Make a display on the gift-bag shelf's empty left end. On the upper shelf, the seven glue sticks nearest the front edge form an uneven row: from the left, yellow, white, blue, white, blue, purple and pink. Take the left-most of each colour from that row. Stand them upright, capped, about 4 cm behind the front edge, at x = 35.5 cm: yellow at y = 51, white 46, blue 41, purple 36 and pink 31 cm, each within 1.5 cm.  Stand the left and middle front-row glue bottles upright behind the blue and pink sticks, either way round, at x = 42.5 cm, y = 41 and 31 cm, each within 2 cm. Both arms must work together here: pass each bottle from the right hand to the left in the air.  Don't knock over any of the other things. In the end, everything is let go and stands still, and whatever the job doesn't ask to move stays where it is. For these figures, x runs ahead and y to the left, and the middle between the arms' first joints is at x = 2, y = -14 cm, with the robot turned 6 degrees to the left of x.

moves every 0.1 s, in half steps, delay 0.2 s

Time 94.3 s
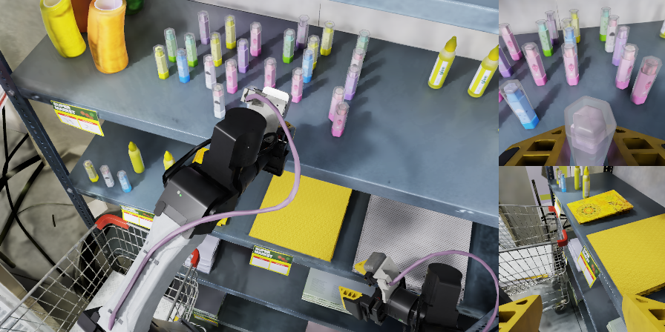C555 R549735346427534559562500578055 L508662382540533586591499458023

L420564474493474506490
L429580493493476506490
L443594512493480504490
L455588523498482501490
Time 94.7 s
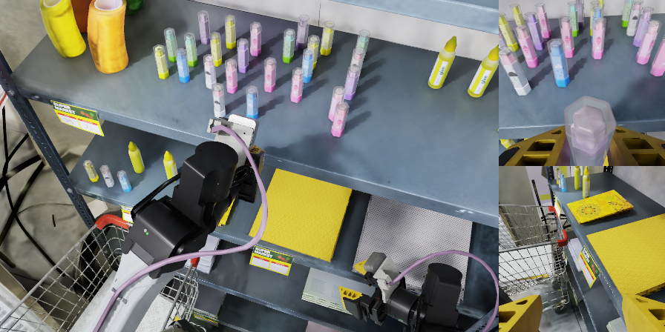C555 R549735346427534559562500578055 L495670374530535589595500468023

L462582527503488497490
L466578526505492496490
L464578529508492498490
L466580528508494498490
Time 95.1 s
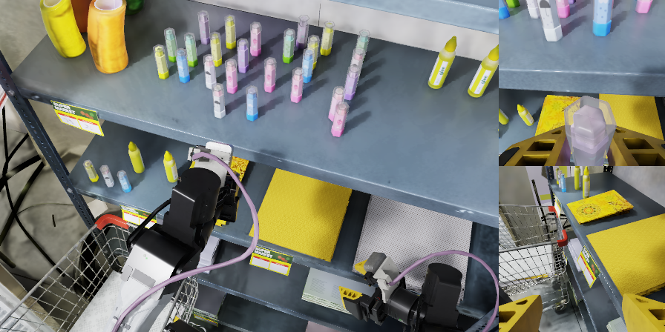C555 R549735346427534559562500578055 L484688375518539590598500480023

L464584529510494499490
L461588530510494499490
L454590538510494499490
L450592543510494499490
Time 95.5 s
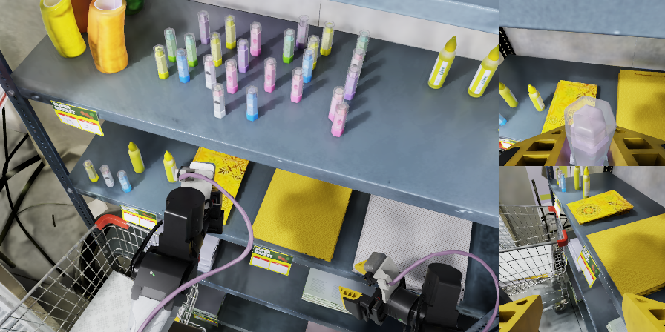C555 R549735346427534559562500578055 L476706378510540591599500489023

L446586552513494501490
L448578558513496501490
L451560563515498502490
L453548569515498502490
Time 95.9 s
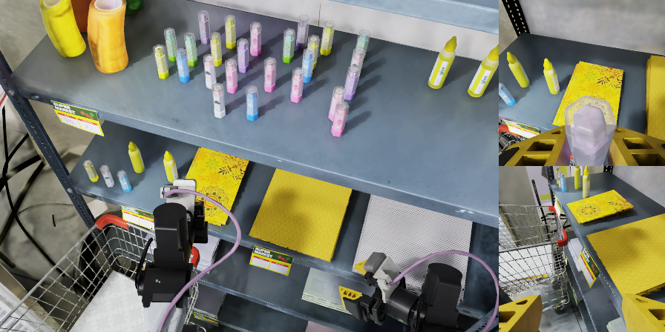C555 R549735346427534559562500578055 L464727384501542591600498500023

L453538571516498504490
L451530572518498503490
L450522572518496505490
L448522575518496505490
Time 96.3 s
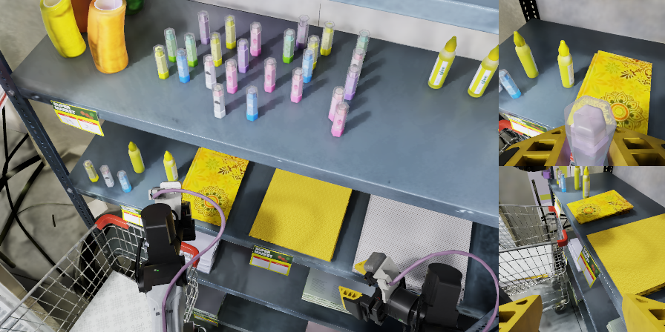C555 R549735346427534559562500578055 L455741393497543590600497505023

L446516575519494507490
L443516578519494507490
L442518576516492506490
L439514579516492506490
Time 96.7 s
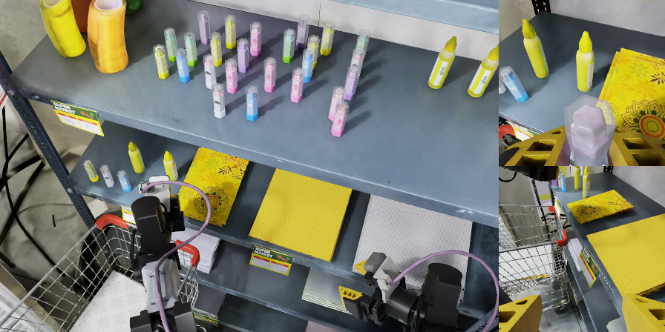C555 R549735346427534559562500578055 L447751403492543590599497510023

L435506587519492507490
L429504595519490509490
L433506587519490507490
L438510577515490508490
